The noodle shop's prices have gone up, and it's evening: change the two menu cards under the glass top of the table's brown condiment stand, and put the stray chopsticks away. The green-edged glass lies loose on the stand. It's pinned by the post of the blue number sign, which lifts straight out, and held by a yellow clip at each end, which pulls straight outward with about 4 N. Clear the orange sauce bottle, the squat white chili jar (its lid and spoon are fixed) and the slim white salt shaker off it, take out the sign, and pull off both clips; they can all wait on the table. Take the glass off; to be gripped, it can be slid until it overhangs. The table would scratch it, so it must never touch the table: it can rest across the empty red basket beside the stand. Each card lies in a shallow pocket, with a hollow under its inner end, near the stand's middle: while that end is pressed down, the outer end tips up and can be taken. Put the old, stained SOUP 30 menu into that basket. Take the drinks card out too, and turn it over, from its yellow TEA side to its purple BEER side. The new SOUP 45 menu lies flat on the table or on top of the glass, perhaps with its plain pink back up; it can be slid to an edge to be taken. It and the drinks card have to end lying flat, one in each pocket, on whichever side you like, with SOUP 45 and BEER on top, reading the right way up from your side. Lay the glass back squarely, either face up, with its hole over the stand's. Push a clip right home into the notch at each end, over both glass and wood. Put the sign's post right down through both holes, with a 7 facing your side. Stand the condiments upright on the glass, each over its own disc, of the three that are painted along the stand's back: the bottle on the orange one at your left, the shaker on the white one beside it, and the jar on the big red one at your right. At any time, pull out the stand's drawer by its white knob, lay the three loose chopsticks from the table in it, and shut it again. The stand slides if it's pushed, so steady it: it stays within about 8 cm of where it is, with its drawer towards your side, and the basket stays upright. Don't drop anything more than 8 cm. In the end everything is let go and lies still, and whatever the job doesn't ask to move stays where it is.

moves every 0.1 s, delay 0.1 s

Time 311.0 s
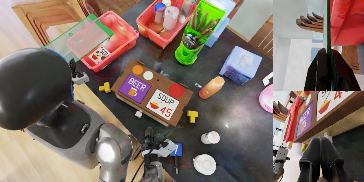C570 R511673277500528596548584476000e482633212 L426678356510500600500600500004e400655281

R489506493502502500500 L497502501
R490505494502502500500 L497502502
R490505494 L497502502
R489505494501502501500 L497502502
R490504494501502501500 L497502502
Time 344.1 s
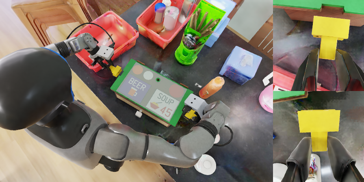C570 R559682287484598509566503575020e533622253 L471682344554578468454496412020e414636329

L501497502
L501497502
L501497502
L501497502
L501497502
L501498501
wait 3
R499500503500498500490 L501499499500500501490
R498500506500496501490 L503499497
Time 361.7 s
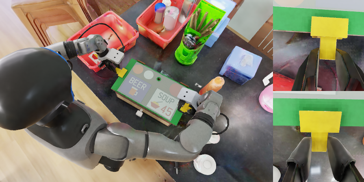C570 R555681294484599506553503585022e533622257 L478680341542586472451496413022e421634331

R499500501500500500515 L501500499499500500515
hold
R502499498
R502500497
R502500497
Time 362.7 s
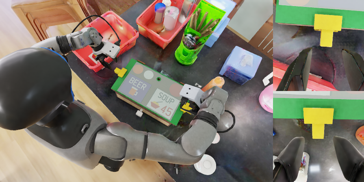C570 R555670293488599505553503585039e533616255 L473672343544586473453497412039e416630332

R485485487489508483506 L477478496498483488500
R492491488489511481507 L477480495499481487500
R497492488490512479500 L478478496500481487500
R505495490493515479506 L478477497500481487500
R508498491495516479505 L478477499501480486500e466496469
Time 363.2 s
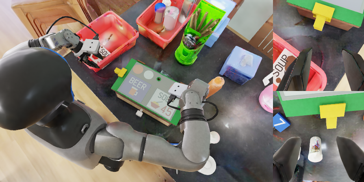C570 R549664289511599490564501577049e533611252 L460664341562577485480498402039e397628324

R514503492499519481508 L477477499501480486500e468496466
R517506492501520483506 L477474501502480486500
R517513489504522488508e501504507 L479473504504482487500
R515517486506523491505e500504503 L482475504504484489500
R508521477507524497506 L490481505504490493500
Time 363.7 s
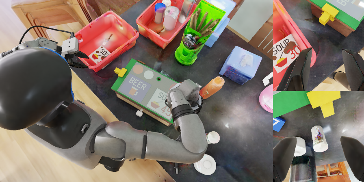C570 R553667287528595484580486558061e533615255 L449658340576565505510496401039e384626310

R504524472507524501500 L495489504503496497500
R497522472509522504500 L498497502
R495519475511521505500 L497501500
R496510485509514503500 L497502500
R495506488510512503500 L497502500
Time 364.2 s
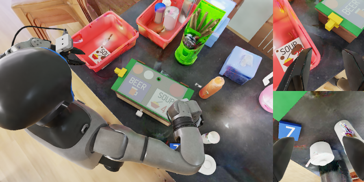C570 R551680273517597484596488527065e532619248 L448654341579561512516499401039e382626306

R491510482510512504500 L497503500
R489512479508511506500 L497503500
R491507487510510504500 L497503500
R493505488509508503500 L497503499
R491507484507508504500 L497503499
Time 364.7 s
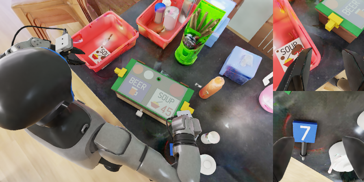C570 R546685263506599492600495507065e528621237 L448654341579561512516499401039e382626306

R495504490506505502500 L498502500
R496503491504504501500 L498502500
R496503490502503501500 L498502500
R496503490501503501500 L498502500
R497502491501502501500 L498502500
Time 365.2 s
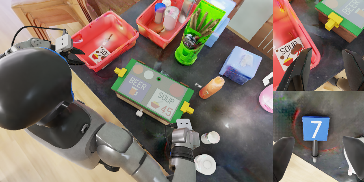C570 R542688258501600499600499498065e524623230 L448654341578561512516498401039e382626306

R497502491 L498502500
R497502490500501501500 L498502500
R497503491500502501500 L498502500
R498502491
R499501492
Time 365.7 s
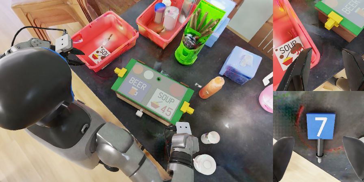C570 R540689256498600502600502495065e522624227 L447654341578561511516498401039e382626306

R500500493
R500500495
R501500494
R501500494
R501500494
R501500494
R501500493
R501500493
R501500494
R501500494
R501501493
R501501493
R502510491
R502518489
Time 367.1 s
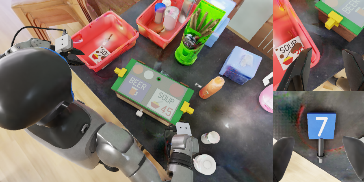C570 R540690256498600503600502494065e521624227 L447654341578561511516498401039e382626306

R503519489
R503516489497499498500
R502514490497499498500
R502513491497499499500
R502510491497499499500
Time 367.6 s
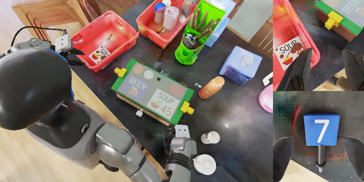C570 R540697255498600503600502494065e520628227 L447654341578561511516498401039e382626306

R502509491497499499500
R501509491497499499500
R501509492497499499500
R500509492497499499500
R501506492497499499473
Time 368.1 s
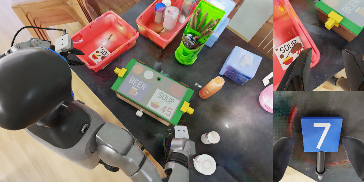C570 R540700255498600503600502494065e520630228 L447654341578561511516498401039e382626306

R501503492497499499473
R501501491497500499484
R501501492497500499489
R501501492497499499489
R501501492497499499489
R500501491497499499490
R500501491
R500501491497499499490
R501501492
R500501492
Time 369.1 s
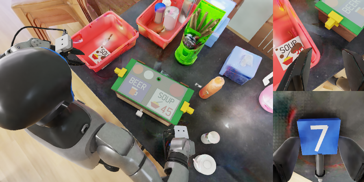C570 R541701255498600503600502495050e520630228 L447654341578561511516498401039e382626306

R500501493
R501501493
R500501493
R500501492
R500501492
R500501493
R500501493
R500501493
R500486493
R500471493
R500456503502500498490
R501448516508499497490
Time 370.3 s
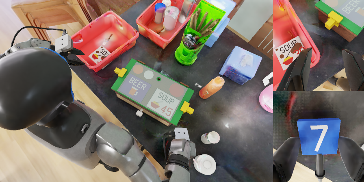C570 R541696252500600500600500495050e520627226 L447654341578561511516498401039e382626306

R502444530514497494490
R504442539519496492490
R505444544522496491490
R506448541523497491490
R506453539523497492490
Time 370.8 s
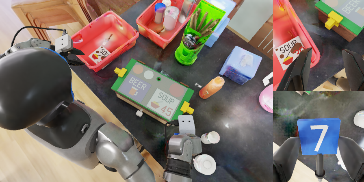C570 R542673265509597523600491499050e518621223 L447654341578561511516498401039e382626306

R506456538523497493490e500501500
R506462537523498494490e502504503
R505466537523499495490
R504472537524500496490
R503477535523500498490
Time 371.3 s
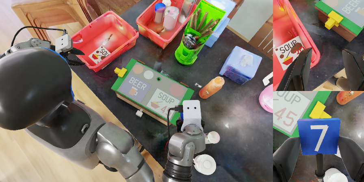C570 R546656283518581555598481496050e518625223 L447654341578561511516498401039e382626306

R500483533523501499490
R499487533522502499490
R496491533522503499490
R493493534521503499490
R489496533521505500490
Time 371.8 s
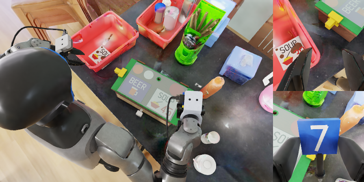C570 R546649298523556580597482484050e517637229 L447654341578561511516498401039e382626306

R487497534521505500490
R483499534521506500490e482527513
R482499533521507499490e479525512
R476499534521508499490
R472498535521509499490
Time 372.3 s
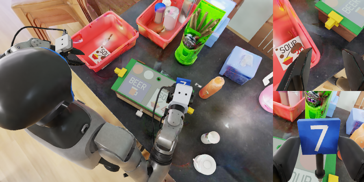C570 R541650312533529590594491468050e509650236 L447654341578561511516498401039e382626306

R478496524514506498490
R478497521511505498490
R480497519511505498490
R478498521512505499490
R481497516509503498490
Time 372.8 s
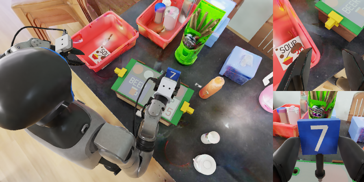C570 R533651323545511589589499455050e499658243 L447654341578561511516498401039e382626306

R482496514507502498490e493504507
R484495511507502499490
R485495510506501500490
R487495509506501500490
R488495508505500499490
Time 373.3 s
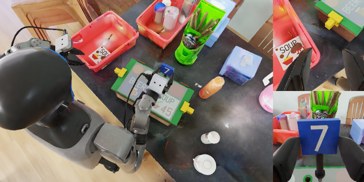C570 R529652327551503586586502449050e495660246 L447654341578561511516498401039e382626306

R488495508505500499490
R487494508505500499490
R488494507505500500490
R491494505504499500490
R493494503503498500490
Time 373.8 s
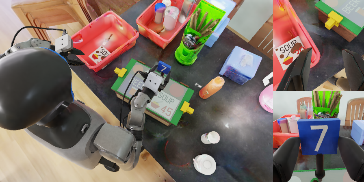C570 R526652330554500584584503446050e493661248 L447654341578561511516498401039e382626306

R494494503503498500490
R493494503503498500490
R494494503502498500490
R493493503502498500490
R494494502
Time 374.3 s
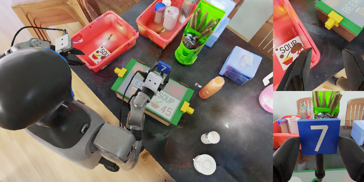C570 R526653330554500584584503446050e492661248 L447654341578561511516498401039e382626306

R494493502503498500490
R493493502503498500490
R494493502503498500490
R494494502502498500490
R494494502502498500490
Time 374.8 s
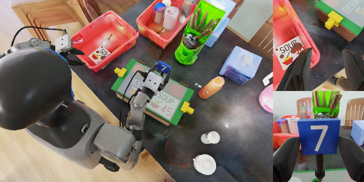C570 R526652330554500584584503446050e492661248 L447654341578561511516498401039e382626306

R494494502502498500490
R492496502503498500490
R490498503504498500490
R490501502505499499490
R492503502503499500490
R494500501
R495497502
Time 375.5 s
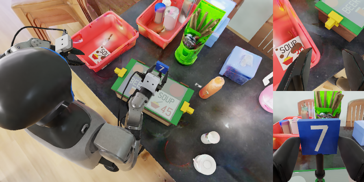C570 R524653330554497584584505447050e491661248 L447654341578561511516498401039e382626306

R495497501
R495497501
R496497501
R496497501
R496497501
R496497501
R496497501
R496497501
R497498501
R498498500
R499498500
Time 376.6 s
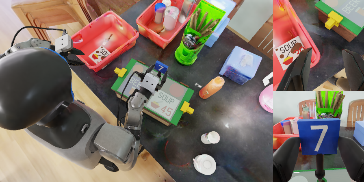C570 R523653331553496585585505447050e491661248 L447654341578561511516498401039e382626306

R499498500
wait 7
R501503500
R502506499
R502509499499500499490
R502511499
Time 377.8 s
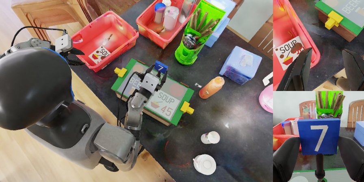C570 R523654330553496585585506448050e491661248 L447654341578561511516498401039e382626306

R502510500
R501510500
R500511500
R500512500
R500512501
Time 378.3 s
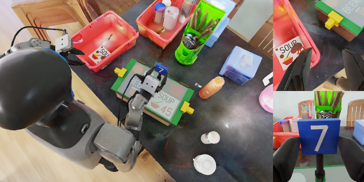C570 R524657330553495584585505447050e491661247 L447654341578561511516498401039e382626306

R500512501
R500512500
R500510500
R500507500
R500505500
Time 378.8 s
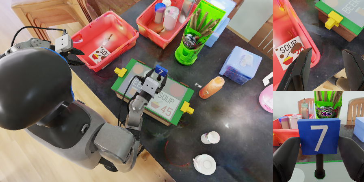C570 R524660330553495584585505447050e490661247 L447654341578561511516498401039e382626306

R499504500
R499504500
R500504500
R500504500
R500504500
R500504500
R500504500
R500504500
R500504500
R500504500
R500504500
R500504500499500501523
R500504500499500501523
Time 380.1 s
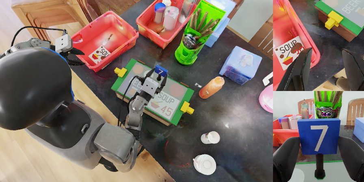C570 R524661330553495584585505447053e490661247 L447654341578561511516498401039e382626306

R500501500500500500515
hold
hold
hold
hold
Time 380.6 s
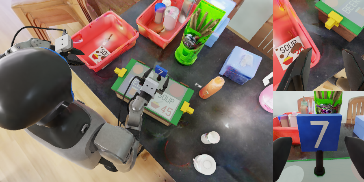C570 R524662330553496584585504447071e490661246 L447654341578561511516498401039e382626306

R493494488
R486489475500500501500
R487487478
R503491479495500503500
R516500476489500505500
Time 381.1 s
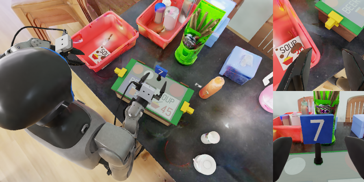C570 R521660323553498585585505447071e488659240 L447654341578561511516498401039e382626306

R519504475488500507500
R522505476488499509500
R525507474487499510500
R523506476488500509500
R524507475487500509500
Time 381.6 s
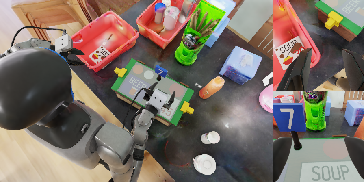C570 R529662312552519584585504447071e492655232 L447654341578561511516498401039e382626306

R526508473486500509500
R525508474486500508500
R525507473486501509500
R527508471485501510500e527480490
R524507474487501509500e524480490
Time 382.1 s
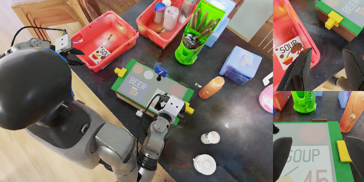C570 R539665302547542578585503447071e500650228 L447654341578561511516498401039e382626306

R526507473487501509500
R528508470486502509500
R528506472487502508500
R528507471487502509500
R530507469486502510500
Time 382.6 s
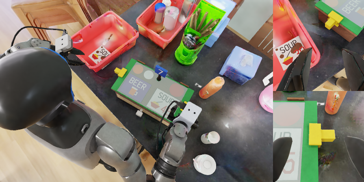C570 R549669291540563567585502447071e510641226 L447654341578561511516498401039e382626306

R527504472487503508500
R527504472488503508500
R529504471487502508500
R530503472488502507500
R529504471488503507500
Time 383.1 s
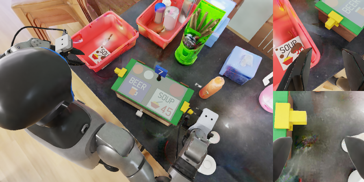C570 R559673279529580552585503448071e519630226 L447654341578561511516498401039e382626306

R527503474489503506500
R526501476489503505500
R521500482492503504500
R518499485494502502500
R516498487495502502500
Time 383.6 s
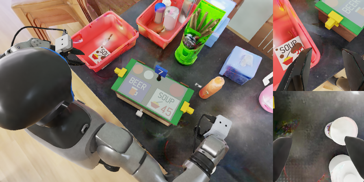C570 R567676270520590538584503447071e525622231 L447654341578561511516498401039e382626306

R515497489496502501500
R514496491497502500500
R513496492497502500500
R513495493497501499500
R513495493497501499500
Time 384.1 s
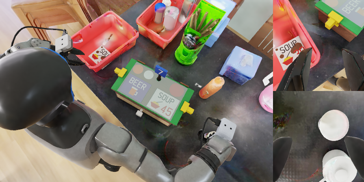C570 R570677266516593532584504447071e527620235 L447654341578561511516498401039e382626306

R513495493497502499500
R511493495
R509493496
R507493498
R508492500
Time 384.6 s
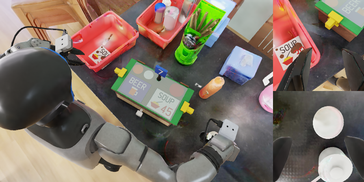C570 R571678264514595528584503447071e528619237 L447654341578561511516498401039e382626306

R508491500501501498500
R508491500501501498500
R508491500501502497500
R508491501501502497500
R508491501502502497500
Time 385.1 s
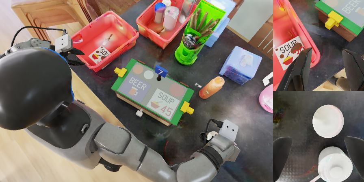C570 R571678264514595528585503447071e528619237 L447654341578561511516498401039e382626306

R508491501502502497500
R507491501502502497500
R507491502502502498500
R507491503502502498500
R507492502502502498500
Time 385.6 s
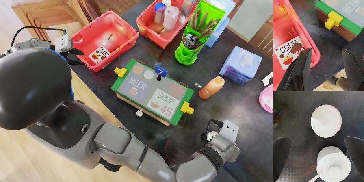C570 R572678264515595528585503447071e528619237 L447654341578561511516498401039e382626306

R507492500501502498500
R507492501501502498500
R507492500501502498500
R507491500501502497500
R507491500501502497500
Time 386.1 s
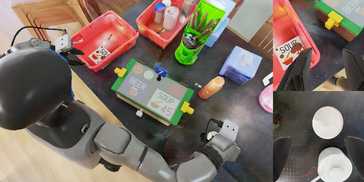C570 R571678264514595528585503447071e528619237 L447654341578561511516498401039e382626306

R508491502502502497500
R507491503502502498500
R507491502502502498500
R507492500
R507492500501502498500
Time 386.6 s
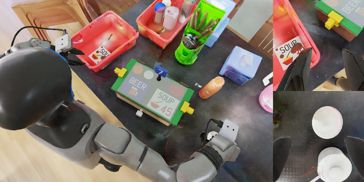C570 R571678264514595528585503447071e528619237 L447654341578561511516498401039e382626306

R507492500501502497500
R507491501501501497500
R508491502502502497500
R507491503502502498500
R508491502502502498500
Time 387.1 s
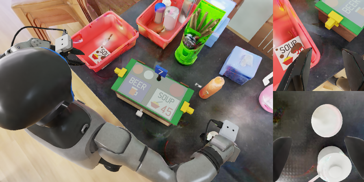C570 R571678264514595528585503447071e528619237 L447654341578561511516498401039e382626306

R507492501501502498500
R507491500501502497500
R507491501501502497500
R508491501502502497500
R508491503502502497500
